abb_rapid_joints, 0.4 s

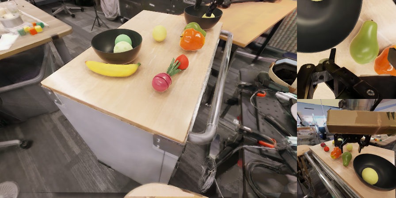R joints -11 -5 -17 -137 14 134 -79, 454 -200 91, 14 16 -98, -65 76 3, 83. Camera 389 460 294, 27 -60 -75, -92 -40 -1
MoveAbsJ [-10.7,-5.5,-17.4,-136.7,14.2,133.9,-79.2], vmax, fine, tool0;
g_MoveTo 83.4;

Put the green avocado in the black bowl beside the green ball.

MoveAbsJ [-9.3,-5.9,-17.3,-138.9,18.2,136.2,-87.3], vmax, fine, tool0;
g_MoveTo 83.2;
